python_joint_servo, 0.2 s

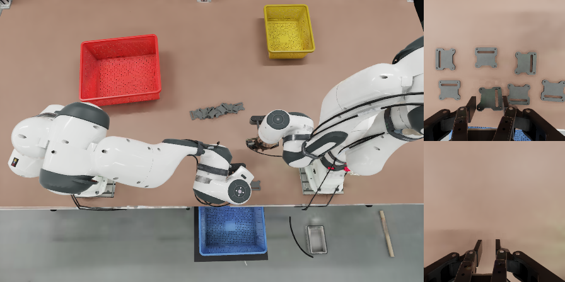R joints 77 -8 2 -175 -2 167 81, 48 -244 55, 0 -1 -100, 1 -100 1, 23. L joints -116 35 12 -105 0 135 -109, -128 -88 60, 14 4 -99, 5 -100 -4, 45. Camera -249 -21 1128, 30 0 -95, -1 -100 0
right.servo_j([1.347, -0.144, 0.035, -3.055, -0.038, 2.913, 1.416])
right.gripper.move(0.023)
left.servo_j([-2.021, 0.616, 0.203, -1.826, 0.009, 2.352, -1.896])
left.gripper.move(0.045)

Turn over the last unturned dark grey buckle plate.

right.gripper.move(0.022)
left.servo_j([-1.840, 0.506, 0.072, -1.965, -0.218, 2.448, -1.619])
left.gripper.move(0.026)
